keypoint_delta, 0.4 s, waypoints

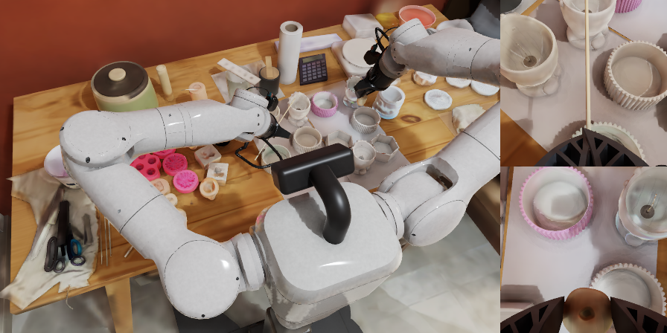R 350 779 780, -18 94 30, 89 2 46, 30. L 66 788 648, 30 81 50, 88 -3 -48, 2. Camera 931, 0 83 55, 100 0 0

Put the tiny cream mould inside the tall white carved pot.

R610510537544503517494501483 L599522531497502497506501495
